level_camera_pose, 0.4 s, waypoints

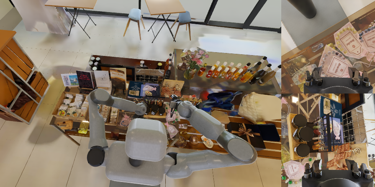R 268 1065 605, -11 77 63, 13 -62 78, 63. L 25 1335 523, 0 100 -1, -81 0 58, 68. Camera 1395, 2 85 53, 100 -3 0
R567766401489577563513438578063 L506834381500600499419500558068

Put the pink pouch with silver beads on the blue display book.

L498800396502599512431493572062
